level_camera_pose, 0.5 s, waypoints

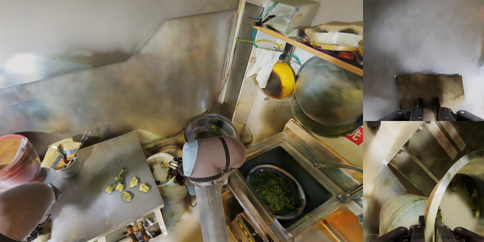R -68 1122 553, -40 90 18, -82 -44 37, 14. L -719 998 205, 0 100 0, 42 0 -91, 18. Camera 1018, -1 72 70, 100 1 0
R483780388460590518418456537014 L320749301500600500542500409018

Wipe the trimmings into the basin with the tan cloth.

R483781388460590518418456537000 L320751301500600500542500409017
